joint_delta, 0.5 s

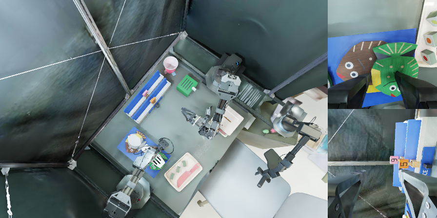R joints 21 26 13 -70 112 -136, 61 -97 208, 99 -12 -2, -2 0 -100, 53. L joints 10 -14 40 -6 66 17, 22 228 112, -11 2 -99, -99 10 11, 42. Camera -40 195 1511, 14 -17 -97, -78 -62 -1

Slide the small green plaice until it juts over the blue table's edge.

R500500500500500500501 L454485515493500463499
